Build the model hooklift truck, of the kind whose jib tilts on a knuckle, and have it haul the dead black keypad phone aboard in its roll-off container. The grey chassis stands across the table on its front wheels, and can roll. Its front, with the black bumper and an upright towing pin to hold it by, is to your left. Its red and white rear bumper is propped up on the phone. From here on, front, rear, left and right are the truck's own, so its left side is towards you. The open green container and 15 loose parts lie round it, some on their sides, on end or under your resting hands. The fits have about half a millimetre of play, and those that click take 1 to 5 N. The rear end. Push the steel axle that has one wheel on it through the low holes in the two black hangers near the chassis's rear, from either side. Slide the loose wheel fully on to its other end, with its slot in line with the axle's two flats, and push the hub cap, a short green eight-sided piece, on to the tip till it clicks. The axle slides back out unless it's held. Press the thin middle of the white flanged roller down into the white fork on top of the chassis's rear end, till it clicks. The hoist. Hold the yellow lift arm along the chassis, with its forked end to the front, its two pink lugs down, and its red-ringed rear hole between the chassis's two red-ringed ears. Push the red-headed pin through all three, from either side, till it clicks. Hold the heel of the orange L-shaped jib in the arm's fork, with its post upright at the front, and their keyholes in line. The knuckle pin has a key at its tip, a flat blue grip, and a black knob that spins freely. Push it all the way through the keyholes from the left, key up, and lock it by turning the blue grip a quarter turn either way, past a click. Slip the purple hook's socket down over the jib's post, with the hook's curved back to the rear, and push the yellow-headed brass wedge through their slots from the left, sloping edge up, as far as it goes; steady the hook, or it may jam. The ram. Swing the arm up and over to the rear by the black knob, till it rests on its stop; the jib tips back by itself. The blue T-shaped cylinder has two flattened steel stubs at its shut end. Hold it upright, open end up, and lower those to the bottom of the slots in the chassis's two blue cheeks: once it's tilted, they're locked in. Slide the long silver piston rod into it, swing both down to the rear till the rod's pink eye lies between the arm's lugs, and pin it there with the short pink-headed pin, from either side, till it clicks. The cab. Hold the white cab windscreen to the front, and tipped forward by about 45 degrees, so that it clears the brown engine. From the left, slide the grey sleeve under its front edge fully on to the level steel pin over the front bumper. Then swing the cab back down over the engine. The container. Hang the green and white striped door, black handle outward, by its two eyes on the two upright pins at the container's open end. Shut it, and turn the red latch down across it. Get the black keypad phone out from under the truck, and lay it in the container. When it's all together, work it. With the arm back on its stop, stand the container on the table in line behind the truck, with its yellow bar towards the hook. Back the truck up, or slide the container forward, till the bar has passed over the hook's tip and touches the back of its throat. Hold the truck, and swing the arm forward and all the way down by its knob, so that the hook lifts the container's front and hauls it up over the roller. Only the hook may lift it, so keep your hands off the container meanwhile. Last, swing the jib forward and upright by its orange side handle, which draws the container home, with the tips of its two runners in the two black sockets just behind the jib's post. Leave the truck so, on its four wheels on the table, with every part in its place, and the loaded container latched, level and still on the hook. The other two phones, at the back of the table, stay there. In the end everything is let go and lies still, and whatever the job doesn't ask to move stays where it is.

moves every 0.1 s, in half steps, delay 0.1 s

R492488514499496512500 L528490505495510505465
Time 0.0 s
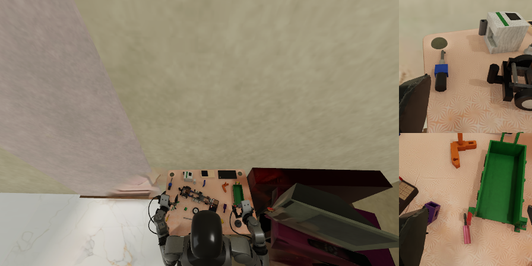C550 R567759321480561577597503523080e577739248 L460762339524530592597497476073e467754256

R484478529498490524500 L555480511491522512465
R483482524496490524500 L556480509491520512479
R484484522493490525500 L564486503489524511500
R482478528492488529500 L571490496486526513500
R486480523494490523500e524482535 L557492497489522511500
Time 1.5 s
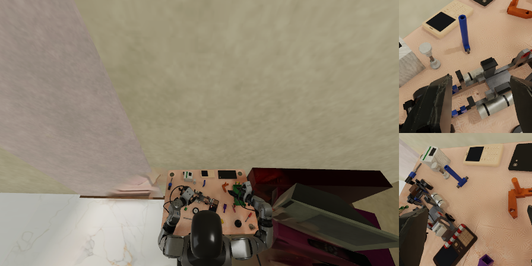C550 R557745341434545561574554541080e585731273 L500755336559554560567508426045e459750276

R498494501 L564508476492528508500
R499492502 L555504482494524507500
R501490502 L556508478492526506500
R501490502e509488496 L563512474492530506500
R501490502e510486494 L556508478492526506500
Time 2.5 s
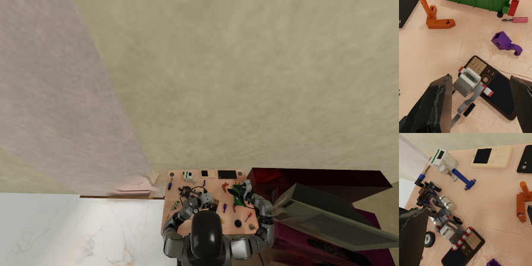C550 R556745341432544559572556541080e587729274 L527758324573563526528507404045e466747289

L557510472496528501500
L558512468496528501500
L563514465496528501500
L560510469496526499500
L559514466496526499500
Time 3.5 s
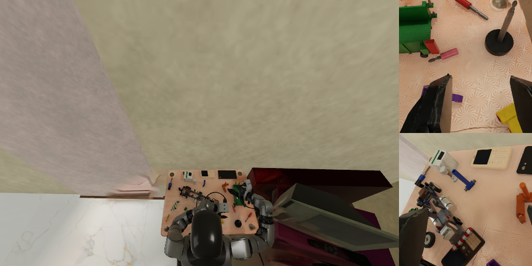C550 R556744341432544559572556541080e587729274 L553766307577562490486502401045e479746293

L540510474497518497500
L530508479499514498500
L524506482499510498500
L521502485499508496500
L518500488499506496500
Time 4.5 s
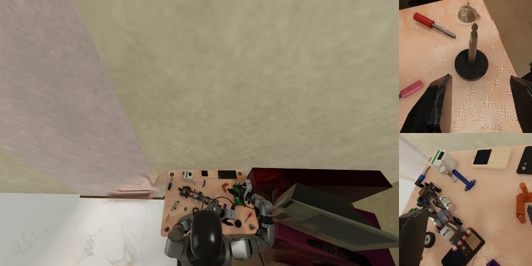C550 R556744341432544559572556541080e587729274 L560770299576561478473500404045e484746292

L508496500
L507494504
L505492503
L505492503
L505492503
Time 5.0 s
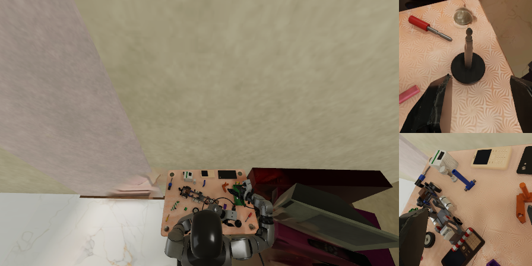C550 R556744341432544559572556541080e587729274 L561770298576561478472500404045e485746292

L503494505
L501496504
hold
hold
hold
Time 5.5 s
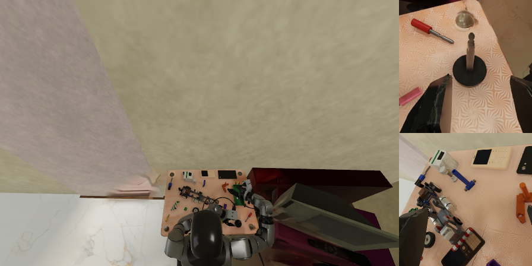C550 R556744341432544559572556541080e587729274 L561769299577560478472500404045e486745292

hold
L514510502500502500478
L524518502500502500478
L528524503502502501488
L522524504
Re500500500 L512516501e512494503
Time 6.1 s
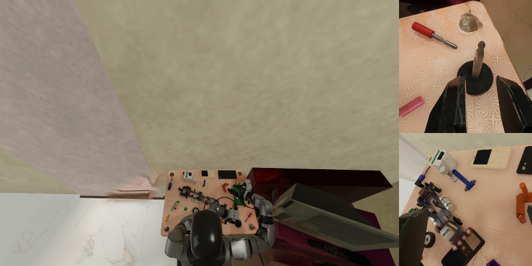C550 R556744341432544559572556541080e587729274 L565772300577560478472501404023e489744292

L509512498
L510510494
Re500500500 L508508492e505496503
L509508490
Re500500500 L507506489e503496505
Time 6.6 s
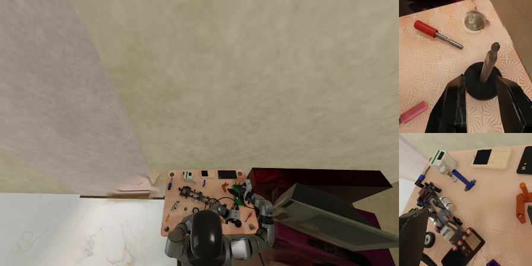C550 R556744341432544559572556541080e587729274 L567774300577561479472502404023e490744293

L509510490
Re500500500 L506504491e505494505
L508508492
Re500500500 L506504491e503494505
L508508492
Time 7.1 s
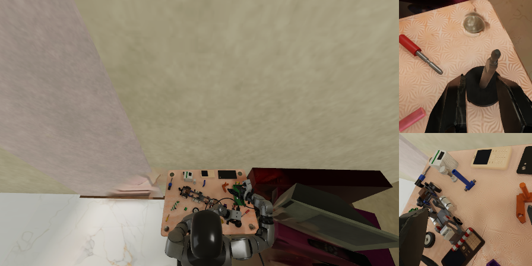C550 R556744341432544559572556541080e587729274 L569775300576561479472502404023e491743293

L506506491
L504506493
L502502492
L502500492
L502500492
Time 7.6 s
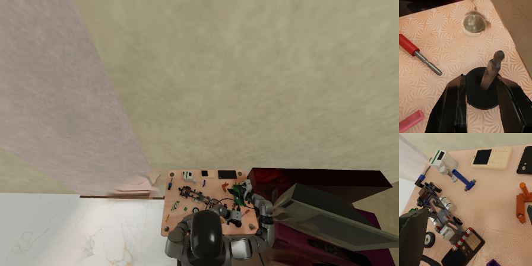C550 R556744341432544559572556541080e587729274 L569776299576561479472502404023e492742294

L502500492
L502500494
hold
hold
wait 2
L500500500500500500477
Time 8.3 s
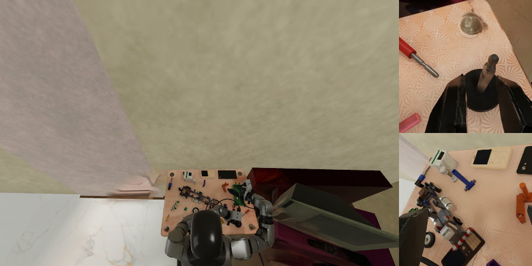C550 R556744341432544559572556541080e587729274 L569776299576561478472502404023e492742293

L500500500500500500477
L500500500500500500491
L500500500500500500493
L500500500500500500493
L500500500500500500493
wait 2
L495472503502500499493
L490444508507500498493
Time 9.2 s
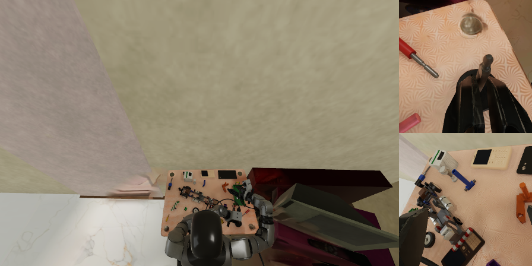C550 R556744341432544559572556541080e587729274 L569774299576561479472502404008e489742295

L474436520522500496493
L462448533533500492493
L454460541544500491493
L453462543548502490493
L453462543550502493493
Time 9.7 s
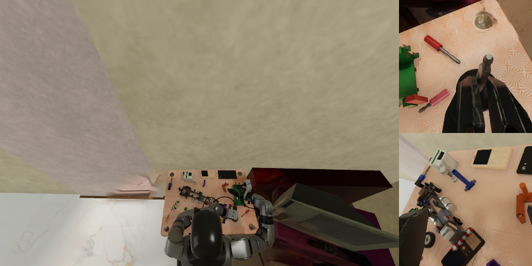C550 R556744341432544559572556541080e587729274 L560766305578562492472523407008e481741298

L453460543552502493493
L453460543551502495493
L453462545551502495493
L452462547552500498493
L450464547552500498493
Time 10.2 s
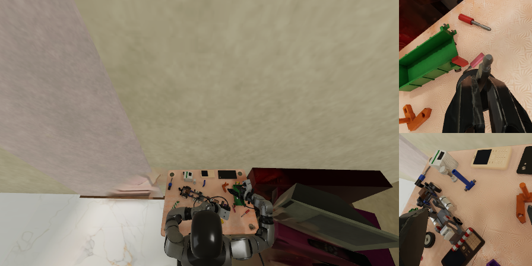C550 R556744341432544559572556541080e587729274 L547761315579560514471557423008e467737300

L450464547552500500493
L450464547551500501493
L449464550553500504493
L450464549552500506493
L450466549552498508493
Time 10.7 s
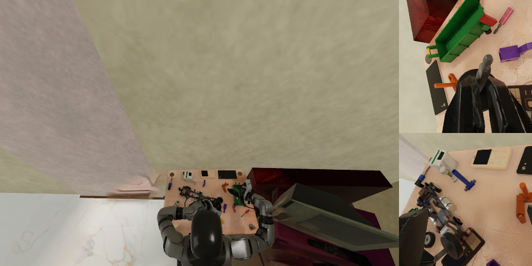C550 R556744341432544559572556541080e587729274 L535756323576555533467578446008e456732299

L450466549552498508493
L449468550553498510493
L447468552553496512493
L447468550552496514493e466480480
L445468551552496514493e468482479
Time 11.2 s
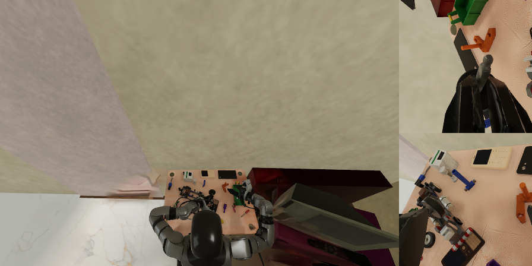C550 R556744341432544559572556541080e586729275 L523753332571549551459587474008e448726297

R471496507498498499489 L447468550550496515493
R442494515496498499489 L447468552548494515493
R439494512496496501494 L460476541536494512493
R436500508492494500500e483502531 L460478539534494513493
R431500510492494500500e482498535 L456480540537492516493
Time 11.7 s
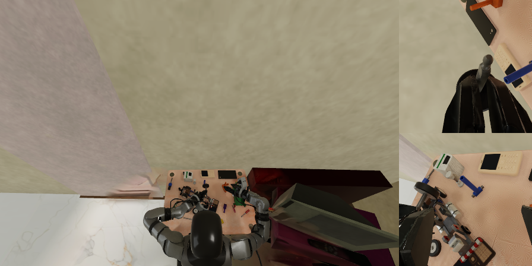C550 R546743345432546558573555541070e582731281 L515751339565541564450587495008e443723293

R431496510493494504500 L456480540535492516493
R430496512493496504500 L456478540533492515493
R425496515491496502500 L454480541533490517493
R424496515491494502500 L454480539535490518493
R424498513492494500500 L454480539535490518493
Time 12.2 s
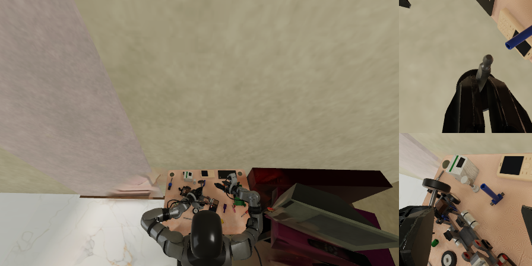C550 R530741349430547554571557541070e575731290 L507750345558535573440580510008e441721292

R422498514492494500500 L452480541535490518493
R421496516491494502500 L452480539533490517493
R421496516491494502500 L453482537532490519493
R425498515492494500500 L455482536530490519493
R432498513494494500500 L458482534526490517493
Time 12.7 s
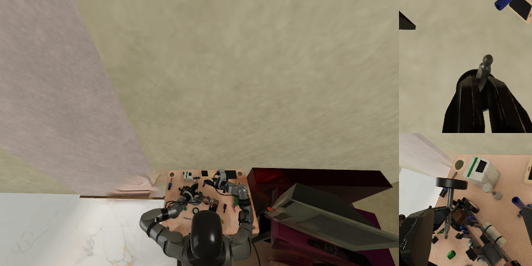C550 R516739353428549550569560541070e567730297 L500750350551529581431570519008e440721291

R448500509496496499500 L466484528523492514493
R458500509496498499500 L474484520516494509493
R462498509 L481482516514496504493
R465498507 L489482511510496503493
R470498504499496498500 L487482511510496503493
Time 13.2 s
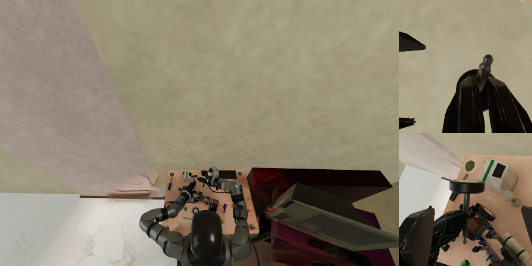C550 R507739355428550547568561539070e560729302 L497750353548526584427565521008e440721291

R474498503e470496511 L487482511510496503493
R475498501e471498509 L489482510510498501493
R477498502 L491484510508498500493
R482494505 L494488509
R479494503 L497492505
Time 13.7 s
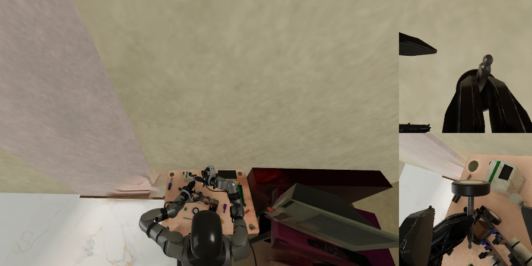C550 R503739356428551546569561539070e556728303 L496748354547524585427564523008e440720290

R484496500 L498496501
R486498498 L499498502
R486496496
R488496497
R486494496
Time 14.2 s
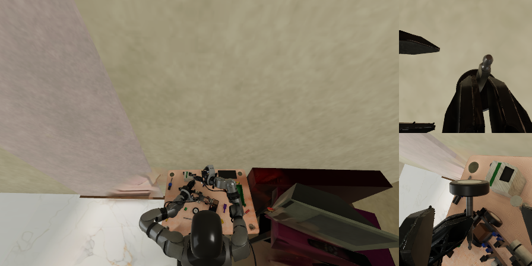C550 R503739357428552546569561539070e556728304 L496748354547523585427564523008e440720290

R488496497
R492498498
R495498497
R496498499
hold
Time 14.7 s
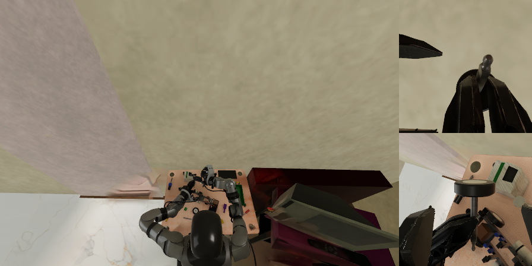C550 R501739357428552546569561540070e555727304 L496748354547523585427564523008e440720290

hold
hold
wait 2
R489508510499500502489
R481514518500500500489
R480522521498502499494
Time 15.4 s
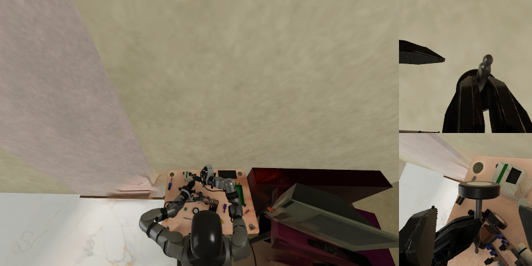C550 R498739358427550545567561541060e554727305 L496748354547523585427564523008e440720290

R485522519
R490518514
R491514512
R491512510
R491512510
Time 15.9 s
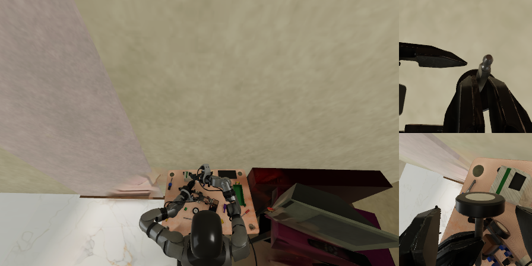C550 R495742361427551545568562540060e551725306 L496748354547523585427564523008e440721290

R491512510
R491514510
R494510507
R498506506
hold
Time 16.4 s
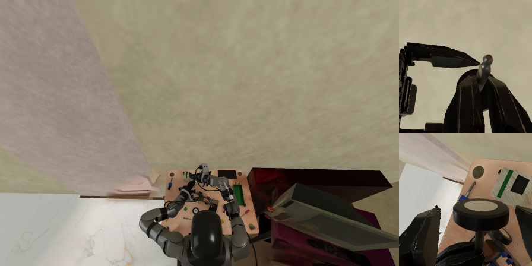C550 R494744362427551545568562540060e550724306 L496748354547523585427564523008e440721290

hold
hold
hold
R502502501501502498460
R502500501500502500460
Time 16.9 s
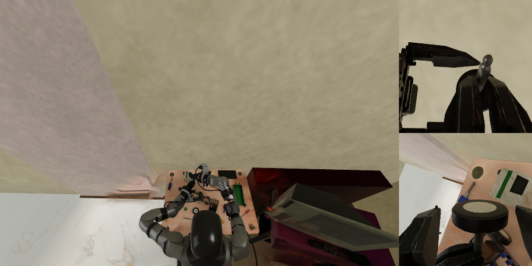C550 R494744362427551546568561540046e550724306 L496748354547523585427564523008e440720290

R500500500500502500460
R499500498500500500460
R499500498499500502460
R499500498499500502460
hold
